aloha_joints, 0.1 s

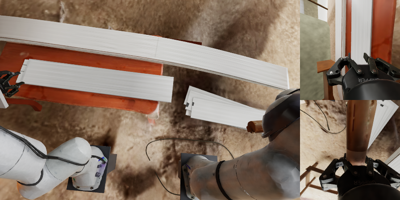R joints 10 14 -62 -144 18 149 13, 256 -685 77, -6 -2 -100, 99 15 -6, 66. L joints 42 19 23 -125 -73 116 34, 394 711 140, 74 -31 -60, -62 3 -78, 55. Camera 90 -23 948, 28 2 -96, 8 -100 0
[0.727, 0.330, 0.408, -2.186, -1.280, 2.016, 0.602, 0.63, 0.167, 0.241, -1.089, -2.512, 0.312, 2.595, 0.219, 0.75]

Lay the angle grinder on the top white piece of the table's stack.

[0.727, 0.330, 0.408, -2.186, -1.280, 2.016, 0.602, 0.62, 0.343, -0.033, -1.226, -2.514, -0.052, 2.507, 0.667, 0.30]
